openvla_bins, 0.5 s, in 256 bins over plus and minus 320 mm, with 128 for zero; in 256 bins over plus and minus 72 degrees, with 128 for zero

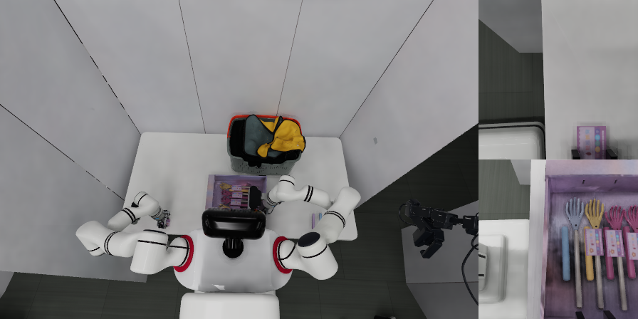R 93 242 1196, -24 45 86, 2 -88 47, 25. L -368 313 1273, -1 47 88, 6 -88 47, 32. Camera 1292, 0 -46 -89

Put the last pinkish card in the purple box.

167 110 121 128 127 129 102 145 111 98 126 128 128 89
